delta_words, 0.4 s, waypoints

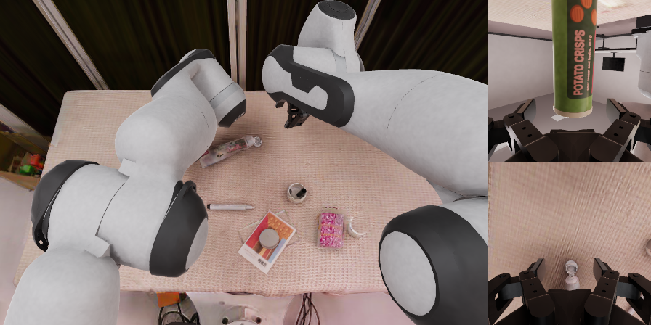R 112 716 447, -17 98 -5, 31 0 -95, 60. L -255 684 259, -72 3 -70, 70 2 -72, 85. Camera 838, 0 92 39, 100 0 0

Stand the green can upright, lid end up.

R right 0 close 1 L right 5 up 6 near 1 tipright 1 open 1
